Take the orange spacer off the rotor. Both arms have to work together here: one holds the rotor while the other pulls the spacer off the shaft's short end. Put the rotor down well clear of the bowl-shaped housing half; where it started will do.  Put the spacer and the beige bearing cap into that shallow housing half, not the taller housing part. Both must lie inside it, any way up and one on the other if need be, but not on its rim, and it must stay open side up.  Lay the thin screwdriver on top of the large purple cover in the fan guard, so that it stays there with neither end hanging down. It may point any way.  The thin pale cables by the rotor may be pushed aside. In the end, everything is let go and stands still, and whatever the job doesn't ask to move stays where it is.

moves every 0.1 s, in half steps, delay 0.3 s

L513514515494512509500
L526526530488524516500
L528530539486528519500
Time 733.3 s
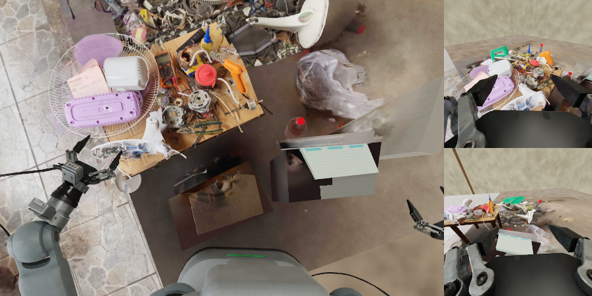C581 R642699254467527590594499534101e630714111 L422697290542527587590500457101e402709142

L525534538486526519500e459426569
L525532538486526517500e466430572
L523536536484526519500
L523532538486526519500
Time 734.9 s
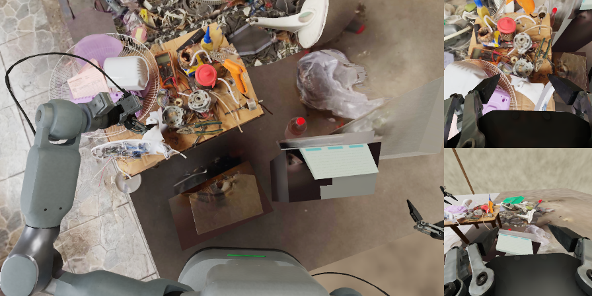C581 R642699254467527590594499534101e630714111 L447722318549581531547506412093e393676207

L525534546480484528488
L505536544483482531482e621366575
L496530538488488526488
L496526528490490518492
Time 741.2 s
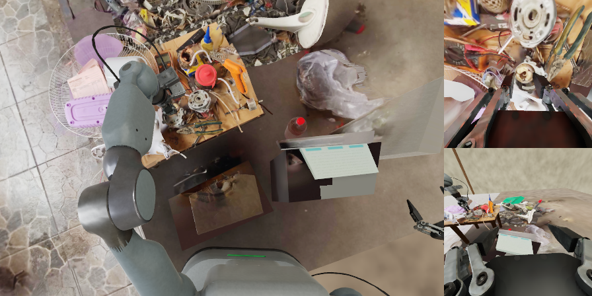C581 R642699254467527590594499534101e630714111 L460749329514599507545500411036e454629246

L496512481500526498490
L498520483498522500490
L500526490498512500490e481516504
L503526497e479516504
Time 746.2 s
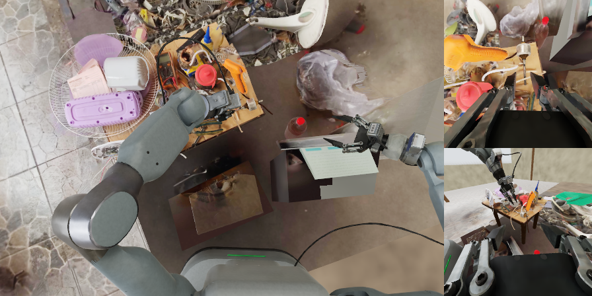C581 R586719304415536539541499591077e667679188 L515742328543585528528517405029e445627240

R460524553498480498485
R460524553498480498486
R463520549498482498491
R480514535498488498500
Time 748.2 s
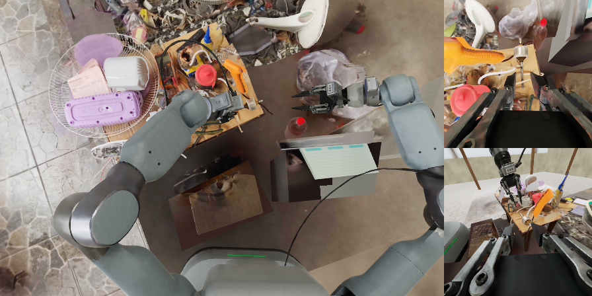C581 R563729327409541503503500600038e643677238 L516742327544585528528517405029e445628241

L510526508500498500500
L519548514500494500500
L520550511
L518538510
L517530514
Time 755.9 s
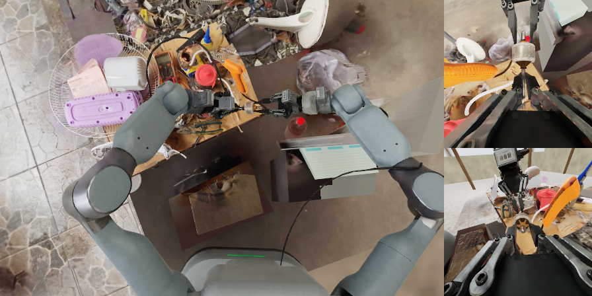C581 R533743328409541507507500600028e635681245 L521750329571570512501516401007e436648250

R531482500
R524484501
R520484502
R516484503
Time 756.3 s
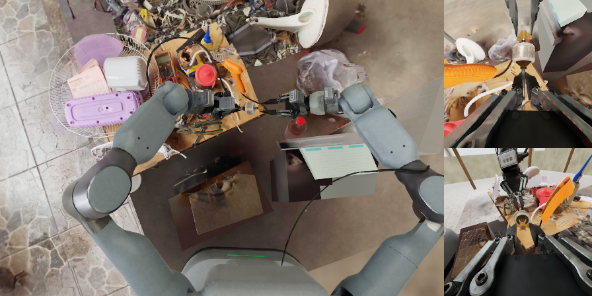C581 R539742327409542506507501600028e638680243 L521749329571569512501516401007e436648250

R513480507
R513482507
R512482509
R512482509
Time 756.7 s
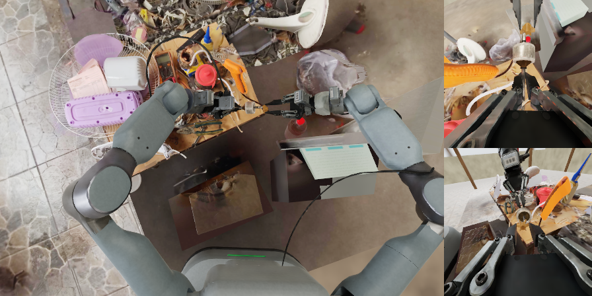C581 R542741326409542505506501600028e639679242 L521749329571569512501517401007e436648250

R512482509
R509484508
R505486507
R503486507
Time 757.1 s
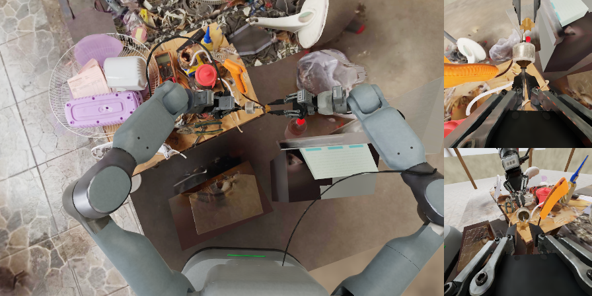C581 R545740326409542505506501600028e640679241 L521749329571569512501517401007e436648250

R501486506
R501488506
R499492504
R499492504
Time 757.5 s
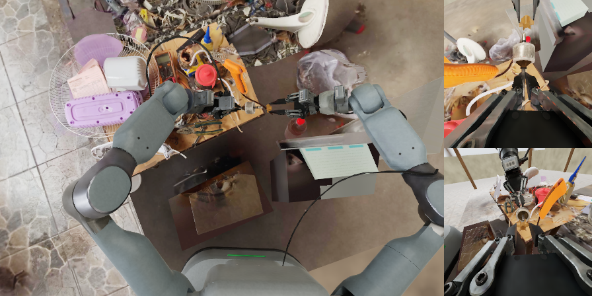C581 R545739326409542506507501600028e640679241 L521749329571569512501517401007e436648250

R500494502
R500494502
R499494504
R498494502
R498494502
R498494502
R498494502
R498494502
R498494502
R500496502
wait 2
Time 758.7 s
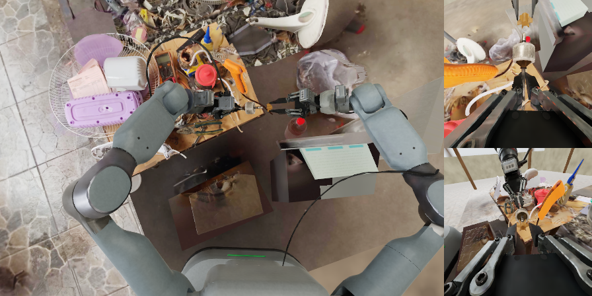C581 R546739327409541506507501600027e641678241 L521749329571569512501516401007e436648250

hold
L507512504501500515493
L512524509502500529493
L520518511502500529493
L512514511503500523493
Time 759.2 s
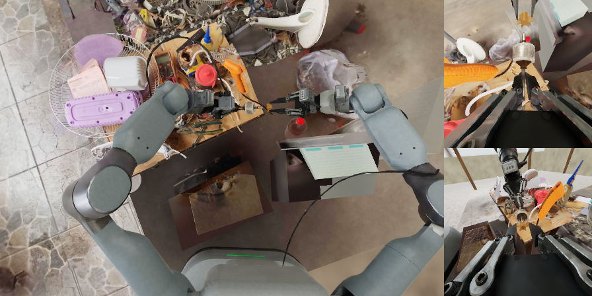C581 R545738327409541506507500600027e641678241 L521750329569571512501516401007e437648250

L503510513502500517493
L502508511502500511493
L502510511503500507493
L500510508503498507493
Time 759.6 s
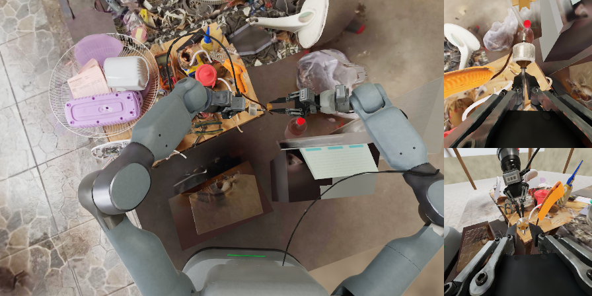C581 R546738327409541506507500600027e641678241 L524755330555583512497516401007e447643253

L501512506
L501512504e490516506
L500510502e487518505
L500506502498500498521
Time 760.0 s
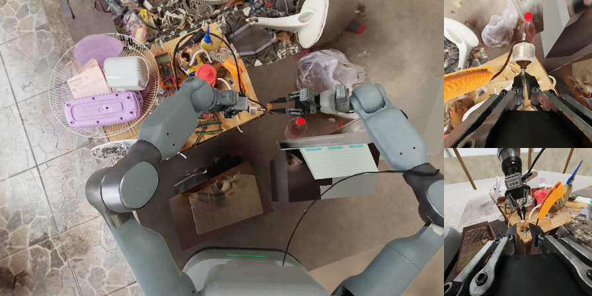C581 R546738327409541506507500600027e641678241 L524757331551585513497517401007e451643254

L500506502500500500521
L498504502500500500517
L498502502500500500505
hold
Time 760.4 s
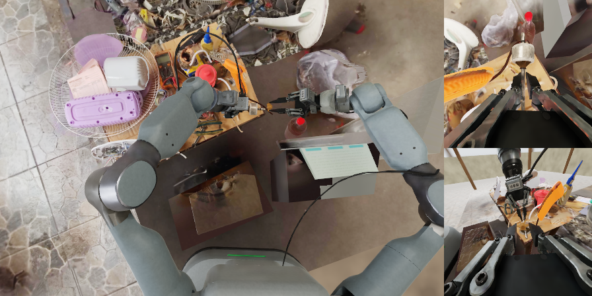C581 R546738327409541506507500600027e641678241 L524758331551585513497517402010e449645254

L498504500
L498504500
hold
hold
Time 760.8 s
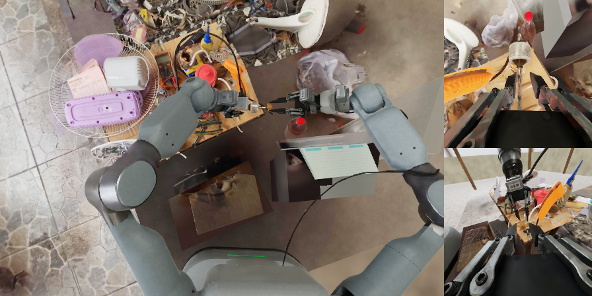C581 R546738327409541506507500600027e641678241 L524758331551585513497517402027e449645254

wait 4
L486476497
L473452494
L460426494
L455416488
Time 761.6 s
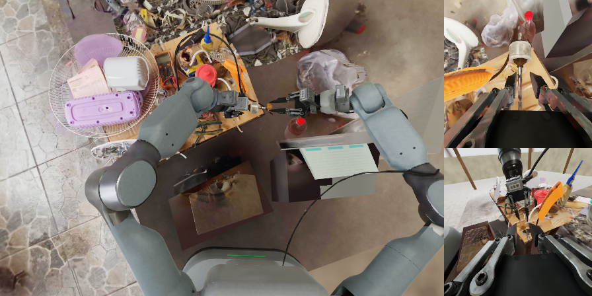C581 R546738327409541506507500600027e641678241 L524758331551585513497517401027e448644254

L448432485496496507500
L443454481494492511500
L457474482496494509500e479482475
L450488483494490511496e482486480
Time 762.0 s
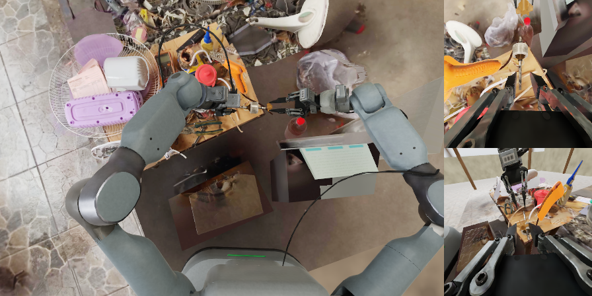C581 R546738327409541506507500600027e641678241 L515744329550586513497516401027e443638247

L444496474489488514500
L442496477490490516500
L439496479490488516495
L436498476488486518500
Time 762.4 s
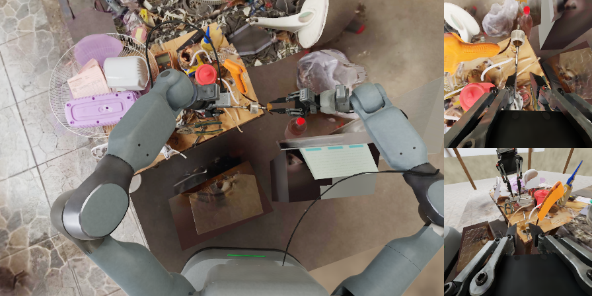C581 R546738327409541506507500600027e641678241 L504740326542590512503511401025e440633242

L440500477490488516500
L443504481491490514500e494494490
L445508482491492514500e493500494
L454508488494492511500
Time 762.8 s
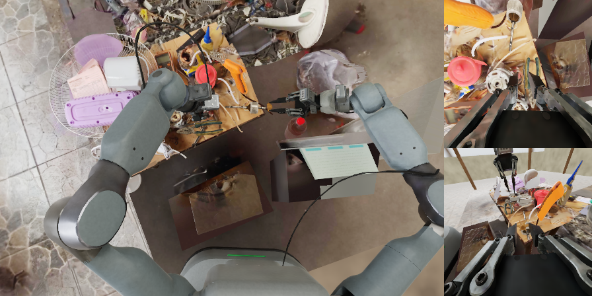C581 R546738327409541506507500600027e641678241 L491740321529595508511505401020e440629239

L471504492497494505500
L478508497
L482516500
L484518501498500502500
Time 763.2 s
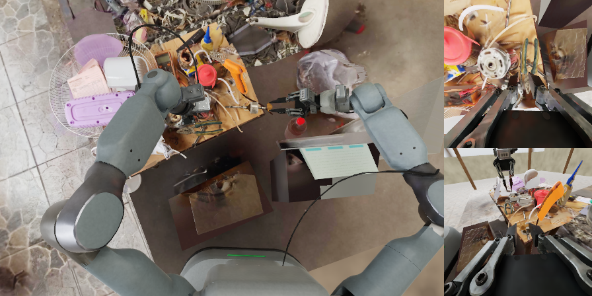C581 R546738327409541506507500600027e641678241 L481742318521598504517501401020e439629238

L486514499
L487510501
L489510502
L487510501500498502500
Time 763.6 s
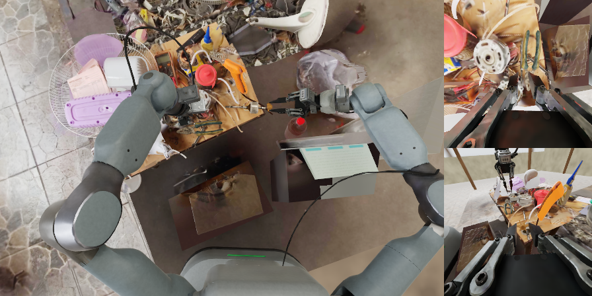C581 R546738327409541506507500600027e641678241 L477744318520598503517500401020e438630238

L489510502
L491508502
L494504501
hold
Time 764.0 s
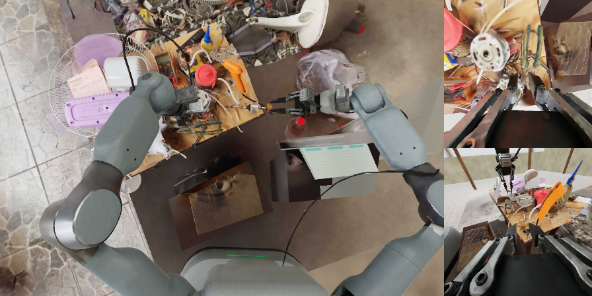C581 R546738327409541506507500600027e641678241 L475747318519598503517500402020e438631239

hold
hold
hold
L497520505500494500500
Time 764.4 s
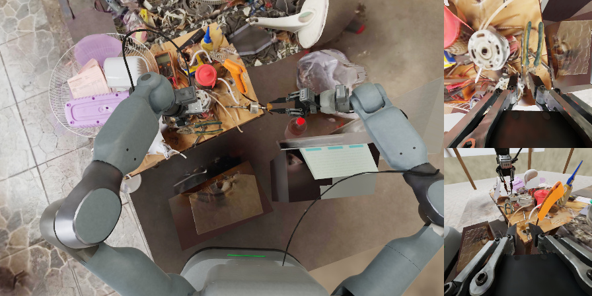C581 R546738327409541506507500600027e641678241 L475747318519598503518499402020e437631239

L496538507500490500500
L496542501498492500500
L498532498
L500526498
L502522498500498500500
L502516498
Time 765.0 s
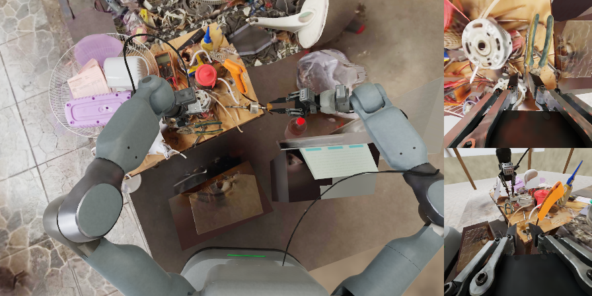C581 R546738327409541506507500600027e641678241 L474753319519598504522500403020e437634241

L503514495
L505516497
L505516495
L505514497
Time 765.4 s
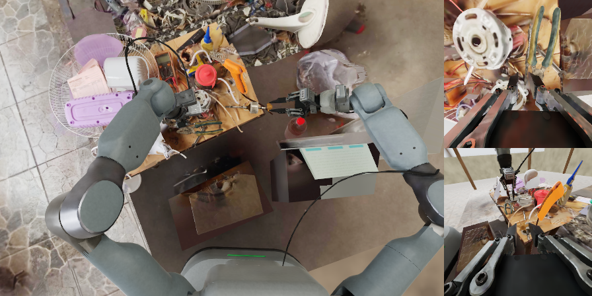C581 R546738327409541506507500600027e641678241 L473757320518598505524500403020e437636242

L505512497
L503508497498500500480
L503504497500500500480
L504502499500500500489
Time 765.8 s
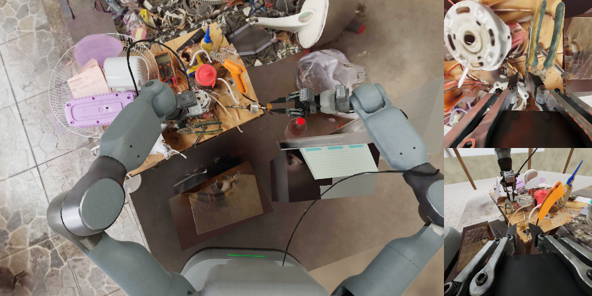C581 R546738327409541506507500600027e641678241 L473760319518598505524500403020e437637243

L505500497498500500495
L503500497498500500495
L502500498500500500495
hold
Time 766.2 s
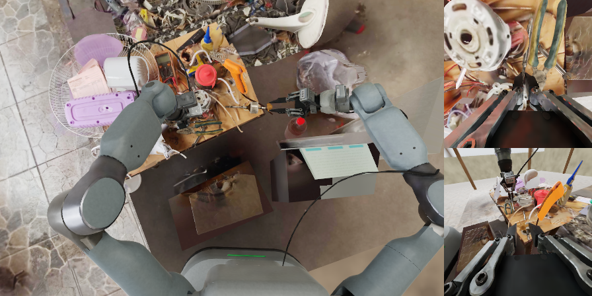C581 R546738327409541506507500600027e641678241 L473761319518598505524500403006e437637243

hold
L503500497
L503500497
L503500497
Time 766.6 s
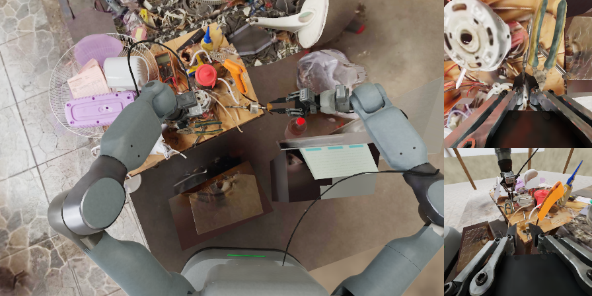C581 R546738327409541506507500600027e641678241 L473761319518598505524500403006e437637244

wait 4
L506500501498504498495
L508498502500506500495
L507498504500506500495
L511498504500508500495
L505498503
hold
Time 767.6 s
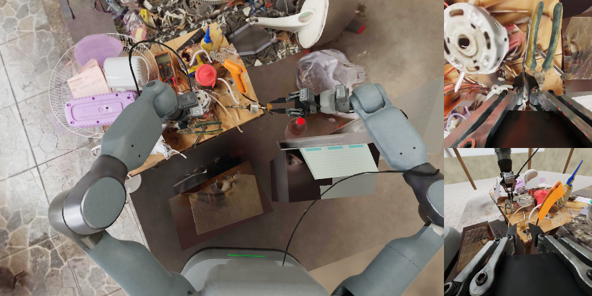C581 R546738327409541506507500600027e641678241 L475761319519598504521500402005e437637244

hold
hold
L499498504500496500495
L501498504500492500495
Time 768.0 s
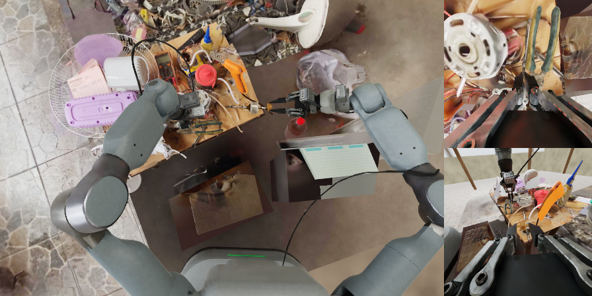C581 R546738327409541506507500600027e641678241 L476761319519598503519500402005e438637244

L503494505502492500495
L505492505
L510486502
L512482503
L514470503
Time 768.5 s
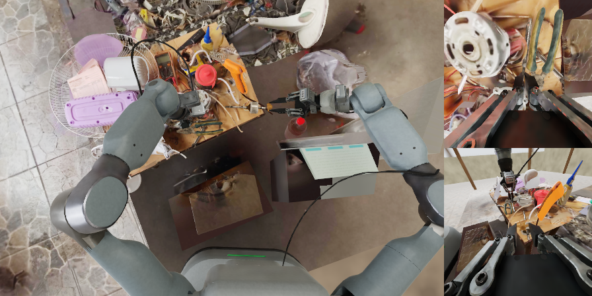C581 R546738327409541506507500600027e641678241 L476760320519598504523500403005e438637244

L510464502
L505450503
L501440504
L499460506
